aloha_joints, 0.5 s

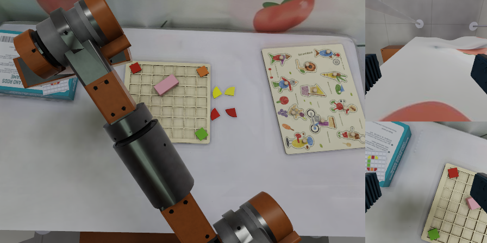R joints 147 -116 -108 -56 -5 92 14, 569 60 156, 42 11 -90, 27 -96 1, 88. L joints -68 19 -145 130 -125 -103 35, 262 466 350, -1 2 -100, 100 -1 -1, 88. Camera 321 -107 656, 24 -2 -97, -2 -100 2
[-1.187, 0.337, -2.532, 2.262, -2.175, -1.789, 0.609, 1.00, 2.565, -2.031, -1.885, -0.980, -0.094, 1.610, 0.252, 1.00]

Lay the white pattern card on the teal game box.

[-1.187, 0.343, -2.532, 2.253, -2.176, -1.790, 0.613, 1.00, 2.602, -1.986, -1.816, -1.156, -0.085, 1.948, 0.246, 1.00]
